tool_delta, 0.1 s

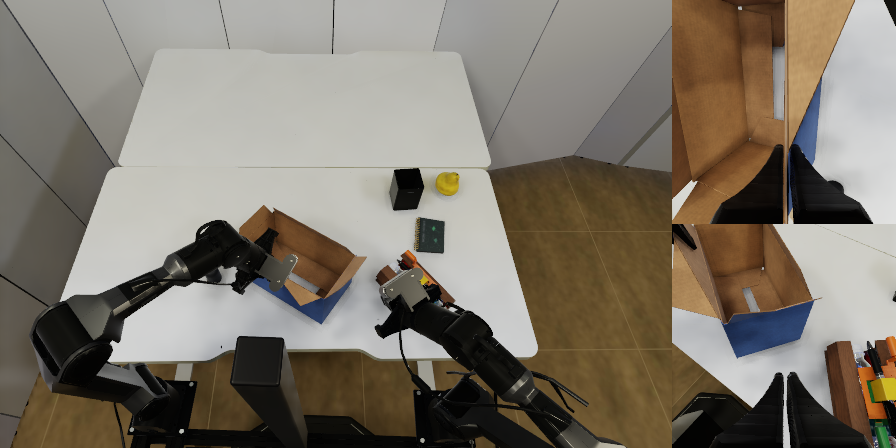R 125 763 316, -42 70 57, 81 0 59, 0. L -128 813 408, 19 94 28, -48 34 -81, 3. Camera 997, 2 84 54, 100 -3 0

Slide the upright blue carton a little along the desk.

R500500500 L510529498501499501497
